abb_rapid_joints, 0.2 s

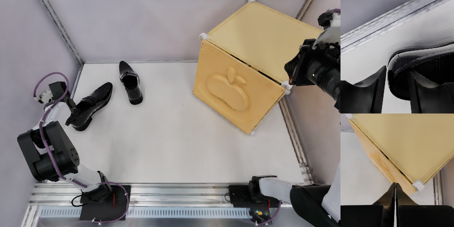R joints 4 72 124 -74 0 0, 255 -285 479, 93 7 -37, 8 -100 1, 0. L joints 24 92 59 -24 -25 -32, 318 508 86, 28 58 -76, 90 -43 0, 31. Camera -114 16 859, 51 3 -86, 1 -100 -3
T_ROB_R: MoveAbsJ [3.7,72.1,124.5,-74.1,-0.1,-0.3], vmax, fine, tool0;
T_ROB_R: g_MoveTo 0.0;
T_ROB_L: MoveAbsJ [24.5,92.0,59.3,-24.2,-25.4,-32.4], vmax, fine, tool0;
T_ROB_L: g_MoveTo 31.3;

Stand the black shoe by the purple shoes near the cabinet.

T_ROB_L: MoveAbsJ [25.1,86.7,64.8,-29.1,-22.8,-34.7], vmax, fine, tool0;
T_ROB_L: g_MoveTo 0.0;
